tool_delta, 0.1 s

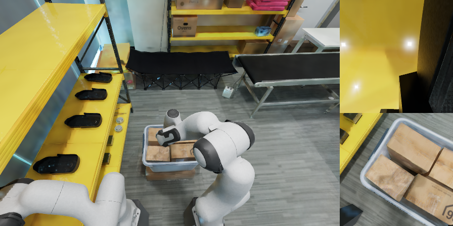R 5 956 576, -9 99 11, 82 0 58, 78. L -817 1028 -116, 55 83 6, -9 -1 100, 4. Camera 1157, 1 78 63, 100 -2 0

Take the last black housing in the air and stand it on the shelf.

R500500500500500500499 L503455533501500500496
